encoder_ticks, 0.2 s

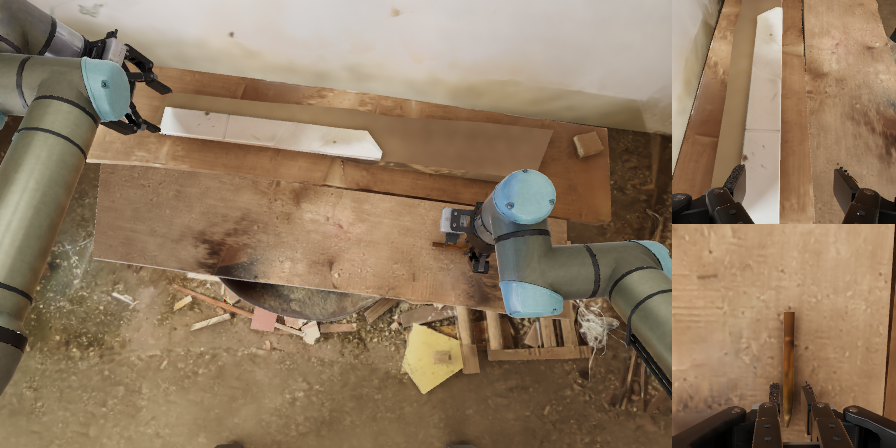R joints 94 -65 109 -135 -91 102, 549 -235 24, 1 -2 -100, 99 -12 1, 20. L joints 86 -48 61 -102 -121 -87, 760 342 173, -6 -51 -86, -99 11 1, 73. Camera 336 25 973, 26 0 -97, 0 -100 0
3112,1308,3292,514,1009,3204,20,3026,1505,2738,886,671,1061,73

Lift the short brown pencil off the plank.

3112,1313,3294,510,1008,3203,20,3026,1505,2738,886,671,1061,72
